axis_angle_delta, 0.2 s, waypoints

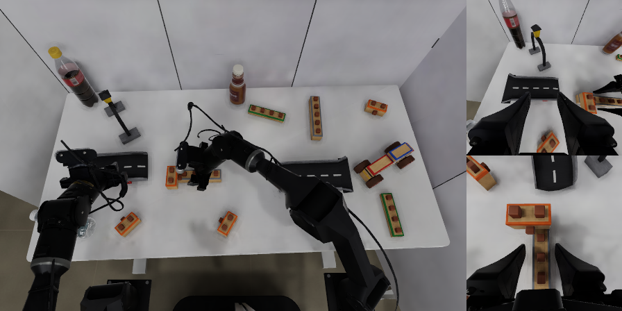R 331 130 35, -1 52 -86, 100 -2 -3, 54. L 297 331 178, 72 6 -70, 8 -100 0, 47. Camera 2 13 852, 43 -1 -90, -2 -100 0

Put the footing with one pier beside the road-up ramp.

right position: 0.2 0.6 -1.1; rotation: 0.56 -0.72 -0.41 0.8; gripper: 5.3
left position: 0.2 0.0 0.5; rotation: -0.03 -1.00 -0.04 1.2; gripper: 4.8
